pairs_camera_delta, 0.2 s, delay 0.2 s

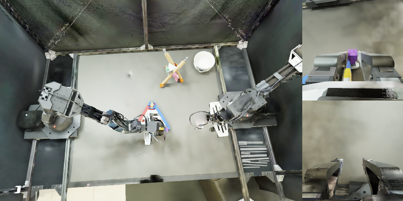R 274 115 909, -16 36 92, -14 -93 34, 33. L 72 146 975, 89 13 44, -1 97 -25, 15. Camera 1022, -1 -34 -94

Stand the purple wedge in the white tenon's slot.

R: position x=+0 y=+0 z=+0 rotation rx=+0.0 ry=-0.1 rz=+0.0 grip=+1 | L: position x=+0 y=+2 z=+10 rotation rx=+0.2 ry=-0.1 rz=+0.1 grip=-15
